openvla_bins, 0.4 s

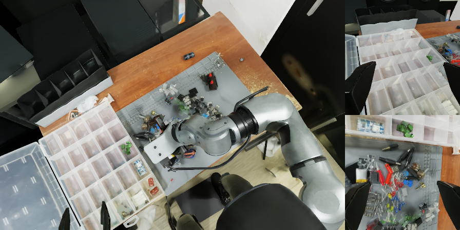R -33 60 648, -49 17 85, -52 -84 -13, 81. L -204 222 555, -14 -84 52, 98 -18 -3, 82. Camera 748, -1 -30 -96

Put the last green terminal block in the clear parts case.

128 128 128 128 128 128 255 128 128 128 128 128 128 255
